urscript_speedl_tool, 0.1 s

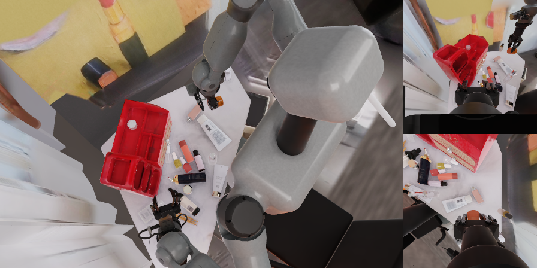R 42 1297 504, 8 100 4, -39 0 92, 47. L -139 1220 117, -23 72 65, 95 0 32, 60. Camera 1422, 0 96 27, 100 0 0

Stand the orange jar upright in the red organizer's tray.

speedl(in_tool([0.060, -0.039, -0.084, 0.06, 0.34, 0.08]), a=5) # right
rq_move(248) # right
speedl(in_tool([-0.016, 0.017, 0.017, -0.11, -0.08, 0.10]), a=5) # left
rq_move(87) # left
